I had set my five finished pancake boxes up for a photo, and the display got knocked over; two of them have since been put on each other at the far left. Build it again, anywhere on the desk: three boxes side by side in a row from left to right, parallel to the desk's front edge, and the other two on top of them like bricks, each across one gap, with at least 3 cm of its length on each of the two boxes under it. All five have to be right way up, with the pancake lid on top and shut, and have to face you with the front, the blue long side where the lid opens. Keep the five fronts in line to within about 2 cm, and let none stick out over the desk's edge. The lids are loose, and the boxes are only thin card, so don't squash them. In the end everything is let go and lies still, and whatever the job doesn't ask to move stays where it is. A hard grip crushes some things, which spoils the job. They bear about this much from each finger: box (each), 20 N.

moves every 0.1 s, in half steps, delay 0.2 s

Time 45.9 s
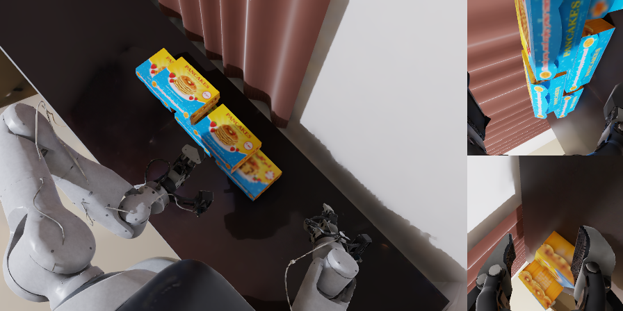C575 R555820297506574567453562436060e515766183 L468798330557546568468589467120e384716319

hold
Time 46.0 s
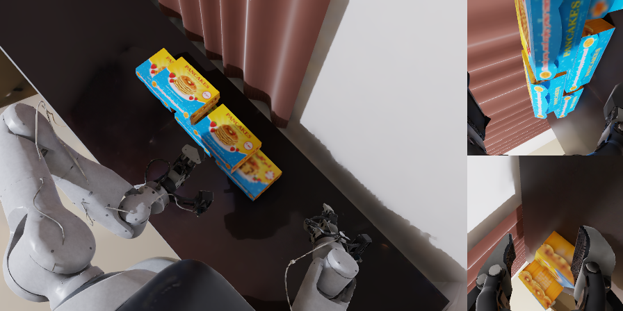C575 R555820297506574567453562436060e515766183 L468798330557546568468589467120e384716319

done
